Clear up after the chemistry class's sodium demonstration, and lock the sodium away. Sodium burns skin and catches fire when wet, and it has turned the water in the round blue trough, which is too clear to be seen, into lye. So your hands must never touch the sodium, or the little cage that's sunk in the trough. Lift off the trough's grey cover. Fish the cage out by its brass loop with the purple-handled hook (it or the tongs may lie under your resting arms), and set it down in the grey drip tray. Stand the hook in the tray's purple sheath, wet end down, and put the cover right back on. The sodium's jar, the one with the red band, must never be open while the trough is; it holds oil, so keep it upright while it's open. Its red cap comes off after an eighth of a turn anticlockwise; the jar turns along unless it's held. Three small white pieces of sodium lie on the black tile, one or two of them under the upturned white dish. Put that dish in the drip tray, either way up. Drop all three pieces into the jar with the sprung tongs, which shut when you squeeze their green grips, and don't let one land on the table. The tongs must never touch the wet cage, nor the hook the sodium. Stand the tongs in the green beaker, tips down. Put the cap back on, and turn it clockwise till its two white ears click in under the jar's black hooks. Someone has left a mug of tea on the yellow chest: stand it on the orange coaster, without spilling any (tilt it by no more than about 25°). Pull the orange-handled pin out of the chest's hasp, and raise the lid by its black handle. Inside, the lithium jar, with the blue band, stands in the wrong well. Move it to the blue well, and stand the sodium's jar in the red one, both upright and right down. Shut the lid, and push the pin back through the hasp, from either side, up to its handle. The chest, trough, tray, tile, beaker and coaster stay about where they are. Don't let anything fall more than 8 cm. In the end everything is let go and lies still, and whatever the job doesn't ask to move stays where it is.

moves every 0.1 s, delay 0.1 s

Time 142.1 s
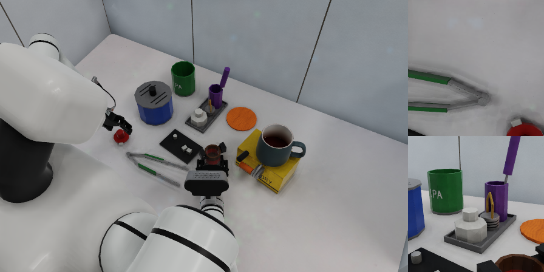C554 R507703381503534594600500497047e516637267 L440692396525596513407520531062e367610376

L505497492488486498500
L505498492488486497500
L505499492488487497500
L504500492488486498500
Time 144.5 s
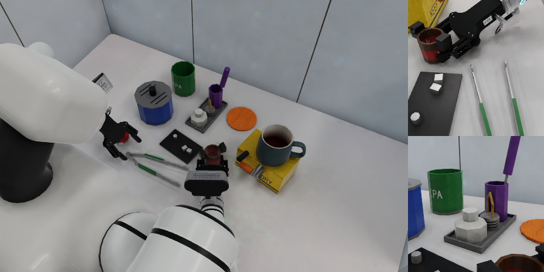C554 R507703381503534594600500497047e516637267 L450697382561574471451506413062e369624364

L502504497494493499500
L501502498498498500500
hold
hold
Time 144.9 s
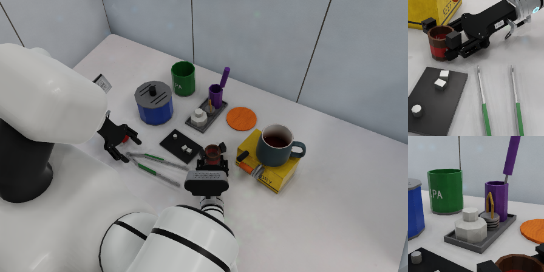C554 R507703381503534594600500497047e516637267 L450698381564571471459500409062e370626362

hold
L512506495
L524513490
L527513488
L523512490
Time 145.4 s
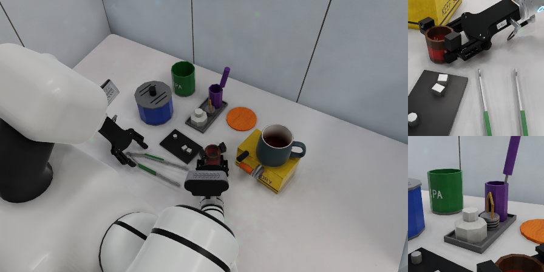C554 R507703381503534594600500497047e516637267 L456701379564572471459500409062e373627362

L517509493
L514507494
L508504497499500499473
L503501498499500499473
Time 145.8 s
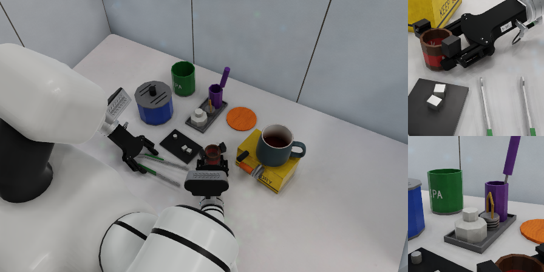C554 R507703381503534594600500497047e516637267 L462705376564571471459500409057e377630361

L500499500500500500483
hold
hold
hold
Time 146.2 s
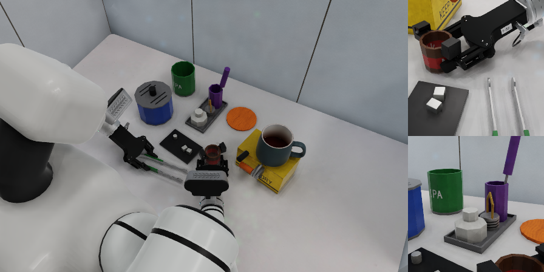C554 R507703381503534594600500497047e516637267 L463705376564571471459500409037e377630361

hold
L500492500
L500484500
L499481501
L498482501
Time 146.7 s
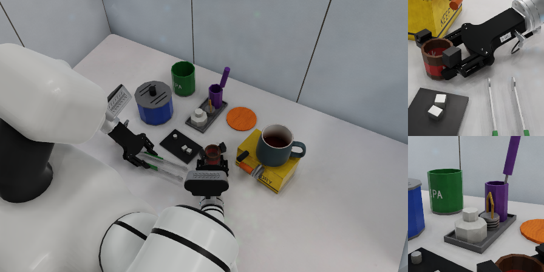C554 R507703381503534594600500497047e516637267 L463700376564571471459500409037e376629361

L499490501
L499498501
hold
hold
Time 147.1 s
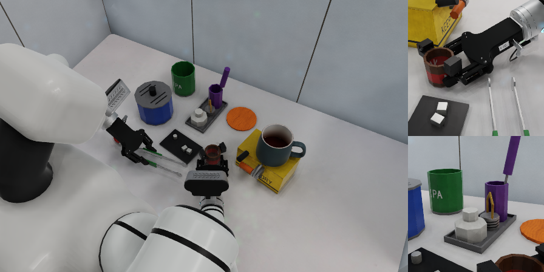C554 R507703381503534594600500497047e516637267 L463697376564571471458500409037e374628362

L497498501504504499500
L495495502508508499500
L494493503511511499500
L493493504513513498500
L494493505514513498500
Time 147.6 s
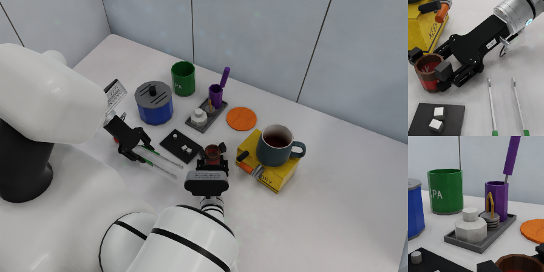C554 R507703381503534594600500497047e516637267 L461695377562573472447512416037e373627363

L495493505514513498500
L496493505513513498500
L496493505513513498500
L498492505514513498500
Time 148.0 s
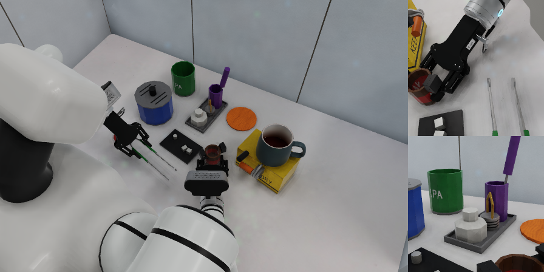C554 R507703381503534594600500497047e516637267 L459692379559577475433530432037e370625364

L499493505513513498500
L500493506513514497500
L501493506514513497500
L502493506514513498500
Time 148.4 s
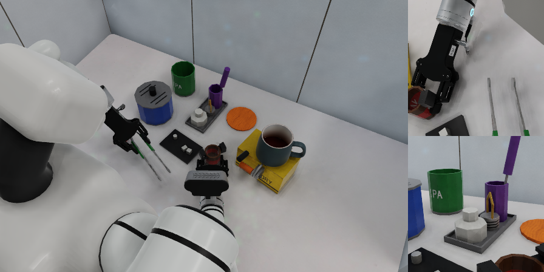C554 R507703381503534594600500497047e516637267 L459689381557579479423544454037e369623366

L502493506514513498500
L504493507514513498500
L505493507513513498500
L506493508513513497500
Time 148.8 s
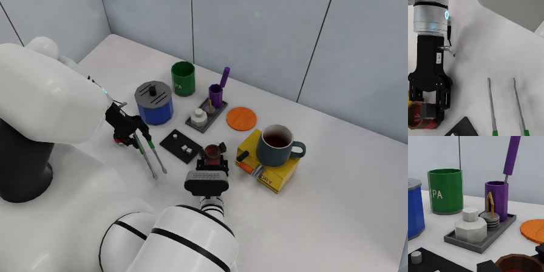C554 R507703381503534594600500497047e516637267 L459686383556581484417553480037e368621368

L506493508514513497500
L507493507514513498500
L508493507514513497500
L509493507513513497500e503500502
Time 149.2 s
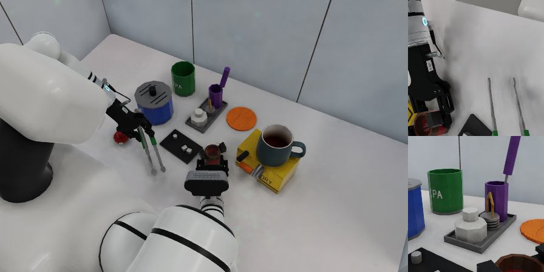C554 R507703381503534594600500497047e516637267 L462684385556582489418557508037e369619370

L508494507513513498500
L509493506513513497500
L509493506513513497500
L508493508514513498500
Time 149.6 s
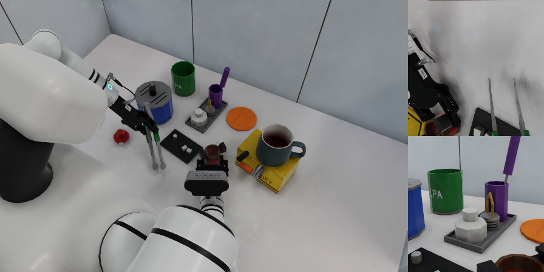C554 R507703381503534594600500497047e516637267 L465682388557582494424555535037e370619371

L509493508514513497500
L509493507514513497500
L508493507513512498500
L509492507513513497500
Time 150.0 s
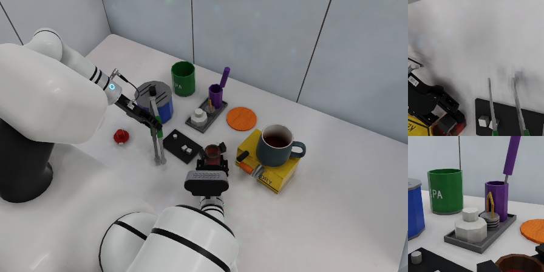C554 R507703381503534594600500497047e516637267 L468679391559581499435548559037e370617372

L509493508514513497500
L508493507513513497500
L509492507513513497500
L509493507513512498500
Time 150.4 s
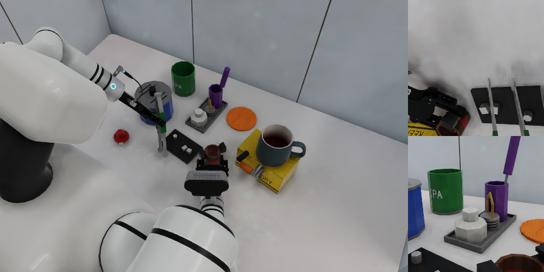C554 R507703381503534594600500497047e516637267 L471677393562578503451536580037e370616374

L508494507514513498500
L509493507514513497500
L508493508513513497500
L508493508513513497500
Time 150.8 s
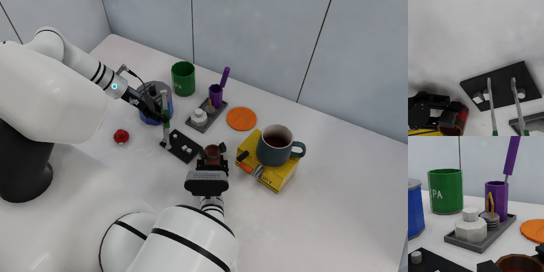C554 R507703381503534594600500497047e516637267 L474674396566575505470520593037e370615375

L508493508513512497500
L508493506512511498500
L507494506511510498500
L505496504506506498500
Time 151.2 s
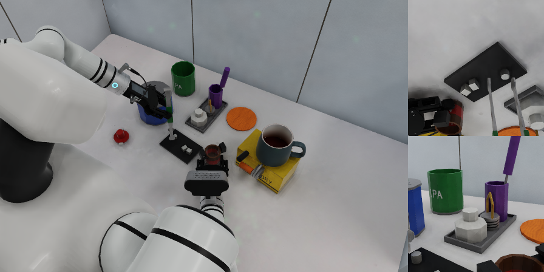C554 R507704381503534594600500497047e516637267 L477672399569572507488502599037e370613376

L502498502
hold
hold
hold
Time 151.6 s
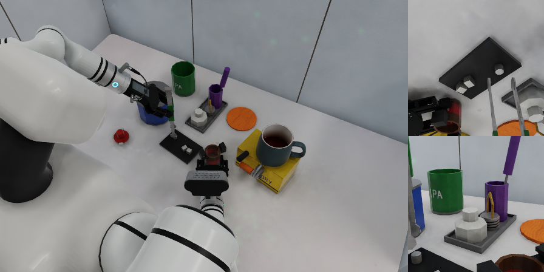C554 R507704381503534594600500497047e516637267 L478671399570571507491499600037e370613376

L501506501
L501512501
L501514499
L501512499
L501510499
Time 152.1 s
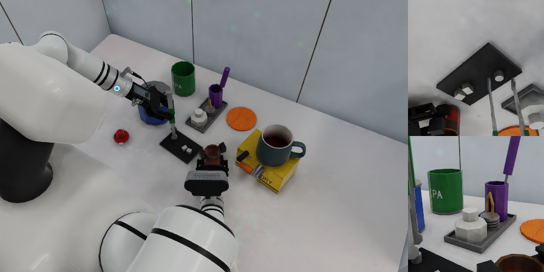C554 R507704381503534594600500497047e516637267 L478675400570571507491499600037e370614375

L500509500
L500505500
hold
L501500499500500500484
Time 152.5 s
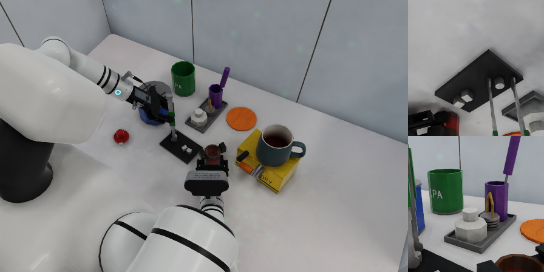C554 R507704381503534594600500497047e516637267 L478678400570571507491499600037e370615375

L501500499500500500484
L501500499500501500490
L501500499500501500492
L500500500500500500492
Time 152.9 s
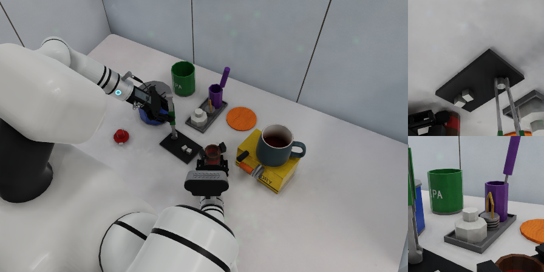C554 R507704381503534594600500497047e516637267 L478678400570571507492499600029e371615375

L500500500500500500492
L500494500
L500488500
L500485500
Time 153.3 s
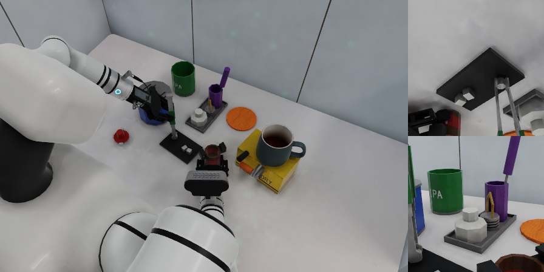C554 R507704381503534594600500497047e516637267 L478677399570571507492499600029e370615375

L499486500
L499491500
L500497501
hold
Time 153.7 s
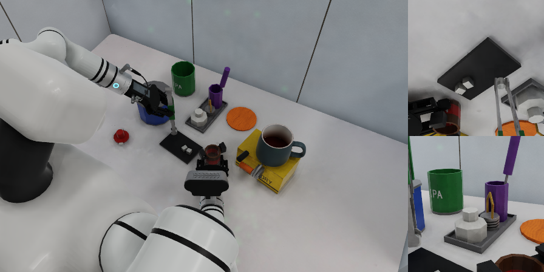C554 R507704381503534594600500497047e516637267 L478672399570571507492499600029e370613377

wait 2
L511489493
L522479485
L530476481
L529481482
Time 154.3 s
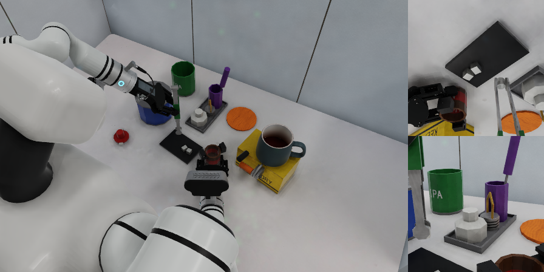C554 R507704381503534594600500497047e516637267 L484667396570571507491499600029e374612379

L523486485
L525491483501501500490
L528495481
L527493481
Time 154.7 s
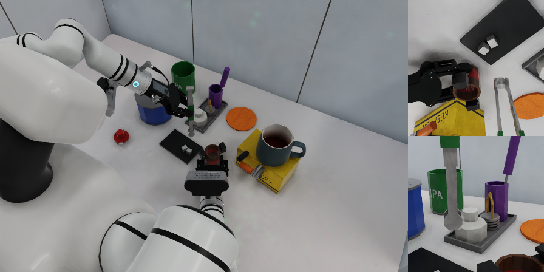C554 R507704381503534594600500497047e516637267 L494663390569572508490499600029e384613381

L523497484
L520502486
L518502487
L515501490
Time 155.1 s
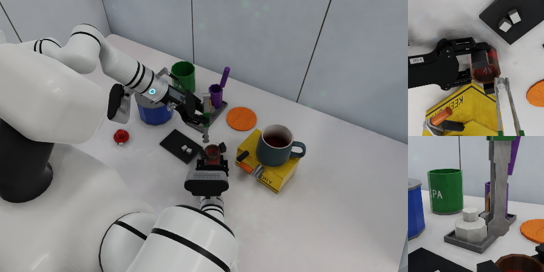C554 R507704381503534594600500497047e516637267 L503662384570571507491498600029e393615381

L510501493
L506504495
L503507497
L503507498
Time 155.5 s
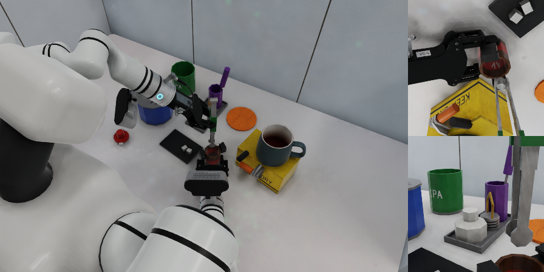C554 R507704381503534594600500497047e516637267 L506663382570571507491498600029e397616381

L503506499
L502506499
L502506498
L502506498
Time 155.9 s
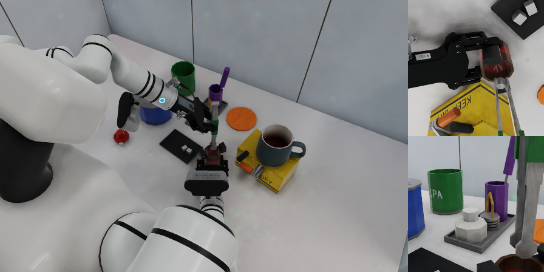C554 R507704381503534594600500497047e516637267 L507666381570571507491498600029e398617380

L501503499
hold
L501500500500499500514
L501500500500499500506
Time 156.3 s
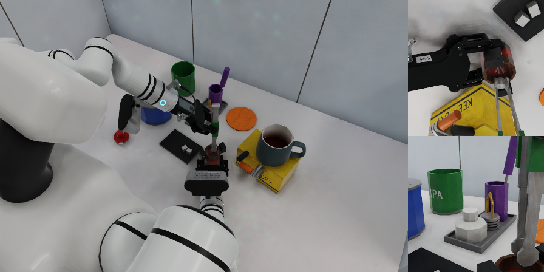C554 R507704381503534594600500497047e516637267 L508667381570571507491498600031e398618379

hold
hold
hold
hold
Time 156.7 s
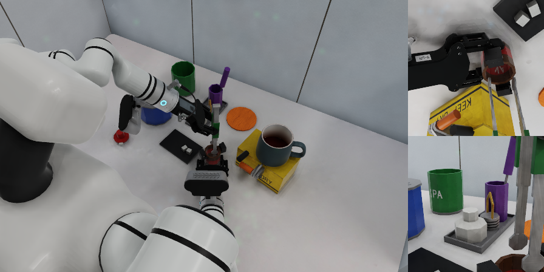C554 R507704381503534594600500497047e516637267 L508667381570571508490498600037e398617379

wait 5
L498490500500502500500
L496481501499503500500
L487485506500508500500
L478496508501513501500
L473501513499513501500
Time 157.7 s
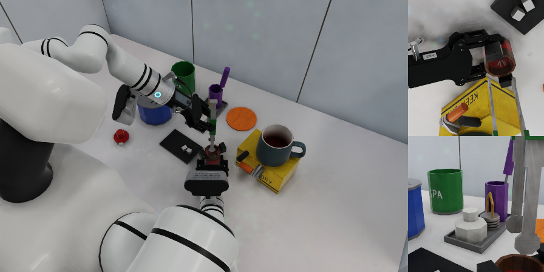C554 R507704381503534594600500497047e516637267 L505662380570571500502498600037e395613382

L473500514499513500500
L475502513499512500500
L478505510498513500500
L487504506498507501500
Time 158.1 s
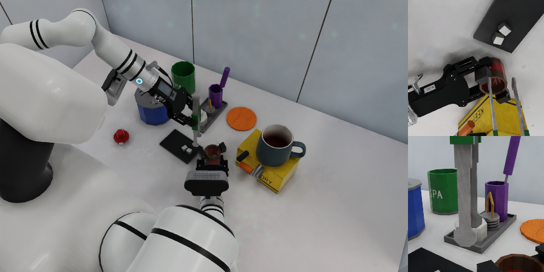C554 R507704381503534594600500497047e516637267 L495662384568571484525498597037e387608385

L492507504498506501500
L493509502499510500500
L492511503498508500500
L497505499499505500500
